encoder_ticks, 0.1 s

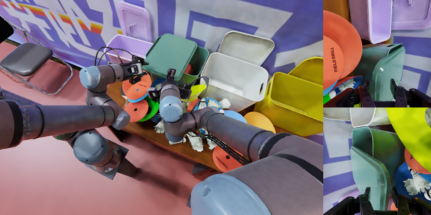R joints 131 -72 123 -200 -106 -69, 447 168 217, 80 35 -49, -52 -1 -85, 48. L joints 72 -102 155 -204 -92 81, 447 296 219, 81 -30 -50, 52 0 85, 48. Camera -13 8 804, 43 18 -88, 41 -91 1
3544,1231,3442,-223,838,1268,48,2869,892,3809,-268,1003,2973,48

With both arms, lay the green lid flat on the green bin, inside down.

3566,1140,3482,-170,820,1281,48,2879,711,3816,-93,995,2979,48
